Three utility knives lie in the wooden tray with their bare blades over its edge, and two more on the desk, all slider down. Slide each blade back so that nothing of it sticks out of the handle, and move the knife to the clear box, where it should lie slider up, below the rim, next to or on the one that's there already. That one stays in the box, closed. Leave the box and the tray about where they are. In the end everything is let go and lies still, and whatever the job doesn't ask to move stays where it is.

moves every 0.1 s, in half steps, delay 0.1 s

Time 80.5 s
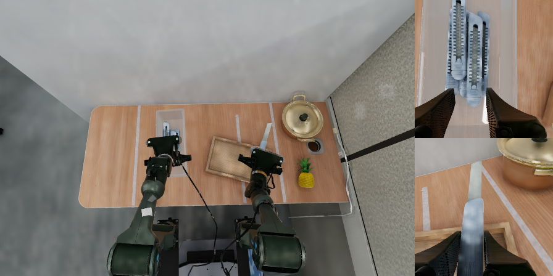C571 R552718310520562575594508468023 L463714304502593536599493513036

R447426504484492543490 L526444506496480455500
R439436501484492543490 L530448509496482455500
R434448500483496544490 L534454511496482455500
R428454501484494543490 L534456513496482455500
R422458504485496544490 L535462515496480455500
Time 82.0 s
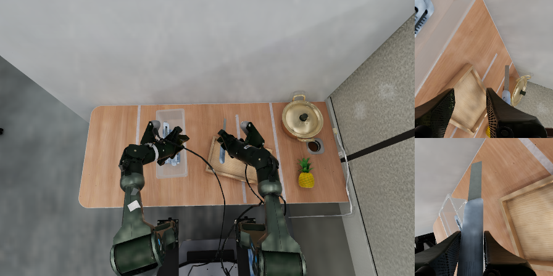C571 R511695313451571551557570458023 L478693313558568545546427551036

R433470502484496545490 L524476507495484453500
R453474501489494534490 L519480506497490465500
R458476498491494530490 L516482505498490467500
R461476499493494529490 L514482504499490469500
R462478500493494529490 L514484504499490469500
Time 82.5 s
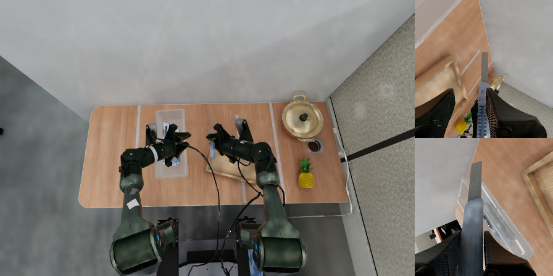C571 R500692314434561544537578449023 L481691314567554551519421558036

R472482499495494521490 L513486502501496477500
R477482499495494521490 L510486501501496477500
R477482499496492523490 L509486500500494475500
R476480497495492525490 L509486500500492470500
R478480498496494523490 L509486500502494474500
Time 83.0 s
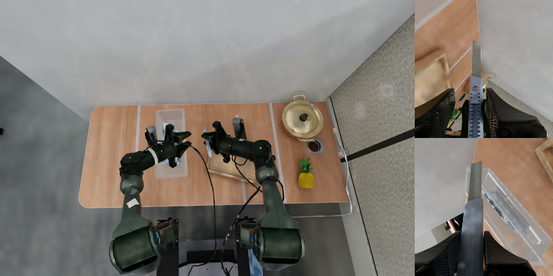C571 R495690315424551540524579444023 L482690315571544556501421561036

R480482497492494532490 L507486501503498480500
R480482497489494538490 L505486502503500489500
R484486495492494532490 L504486500502502492500
R488486495498494517490 L506488499503502494500
R492486493502496508490 L506488499503502494500
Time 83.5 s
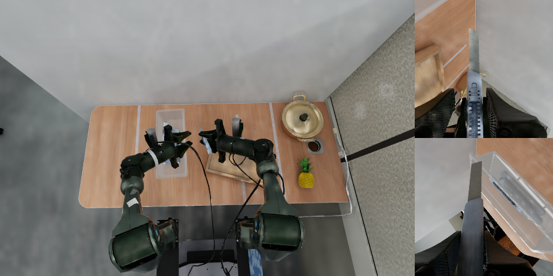C571 R492689316416539537510578439023 L483690315572539558493421561036

R494488494503496505490 L504490500502502495500
R494488494503496505490 L502494499
R494488494503496505490
R497490495
R498494496
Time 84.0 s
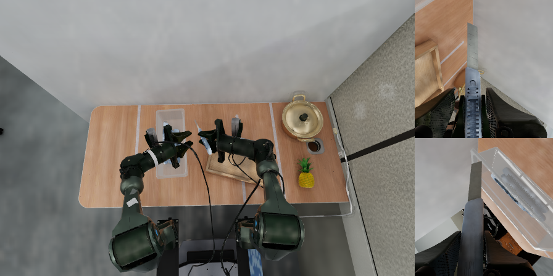C571 R491688315414537536509579439023 L483689315573536557492421561036

R499496498
hold
hold
hold
L514512522500500500464
L529524541500500500465
